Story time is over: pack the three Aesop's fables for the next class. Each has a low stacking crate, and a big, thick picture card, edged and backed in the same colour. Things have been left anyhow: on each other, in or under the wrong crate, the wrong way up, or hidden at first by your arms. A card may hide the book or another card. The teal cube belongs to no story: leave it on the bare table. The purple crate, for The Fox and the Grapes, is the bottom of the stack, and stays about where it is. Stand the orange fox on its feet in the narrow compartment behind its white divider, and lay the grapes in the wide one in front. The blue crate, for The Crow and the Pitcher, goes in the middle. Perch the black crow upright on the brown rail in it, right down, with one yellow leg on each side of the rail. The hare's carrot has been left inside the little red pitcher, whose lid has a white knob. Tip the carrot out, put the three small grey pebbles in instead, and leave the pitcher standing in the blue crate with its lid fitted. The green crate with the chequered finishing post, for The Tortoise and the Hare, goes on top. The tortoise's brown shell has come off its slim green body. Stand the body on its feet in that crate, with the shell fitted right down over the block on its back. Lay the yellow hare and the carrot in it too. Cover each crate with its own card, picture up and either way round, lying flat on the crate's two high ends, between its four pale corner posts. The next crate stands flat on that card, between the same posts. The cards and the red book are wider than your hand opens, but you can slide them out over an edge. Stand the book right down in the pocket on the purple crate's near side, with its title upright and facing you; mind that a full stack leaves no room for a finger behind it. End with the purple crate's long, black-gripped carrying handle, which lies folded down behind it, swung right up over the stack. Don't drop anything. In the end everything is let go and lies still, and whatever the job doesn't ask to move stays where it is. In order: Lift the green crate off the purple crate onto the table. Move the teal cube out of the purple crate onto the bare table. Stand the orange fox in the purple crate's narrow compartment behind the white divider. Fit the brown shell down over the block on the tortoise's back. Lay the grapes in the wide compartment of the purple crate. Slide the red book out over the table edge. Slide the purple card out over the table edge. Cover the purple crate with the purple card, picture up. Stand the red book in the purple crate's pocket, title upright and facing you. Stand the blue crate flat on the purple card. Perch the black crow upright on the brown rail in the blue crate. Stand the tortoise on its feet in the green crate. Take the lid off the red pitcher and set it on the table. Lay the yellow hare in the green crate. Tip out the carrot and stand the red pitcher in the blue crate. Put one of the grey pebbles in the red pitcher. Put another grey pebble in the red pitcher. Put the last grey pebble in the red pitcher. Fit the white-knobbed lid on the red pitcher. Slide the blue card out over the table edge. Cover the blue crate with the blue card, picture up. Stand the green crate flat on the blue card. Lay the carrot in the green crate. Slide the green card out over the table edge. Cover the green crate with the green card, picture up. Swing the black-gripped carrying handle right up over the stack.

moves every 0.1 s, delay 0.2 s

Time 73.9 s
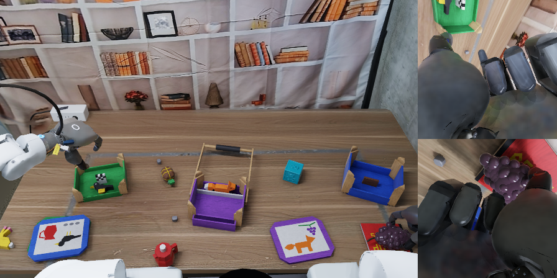C544 R635733385500600499495499400059e627652276 L407691426478593528525477594049e385651299

R463476512501495500490
R464487512501496500490
R463493511500497500490
R477495507
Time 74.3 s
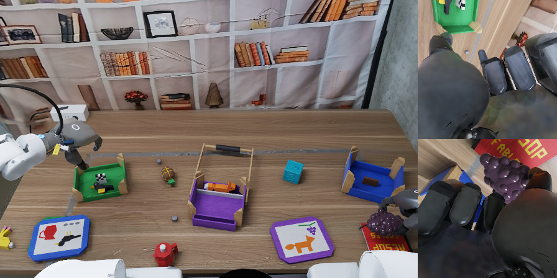C544 R621723389501600499501499400059e628650274 L407691426478593528525477594049e385651299

R476494508501497500490
R471495510
R461494512500497501490
R475495507
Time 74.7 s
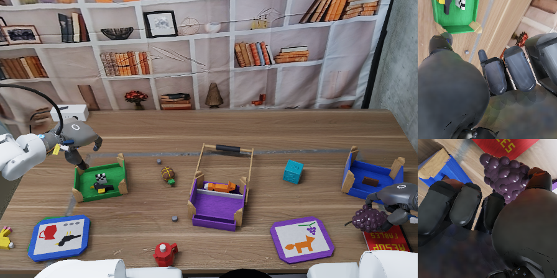C544 R610722392501600499503499400059e628650274 L407691426478593528525477594049e385651299

R476495508501497500490
R471495510501497500490
R462494512501496500490
R476495508
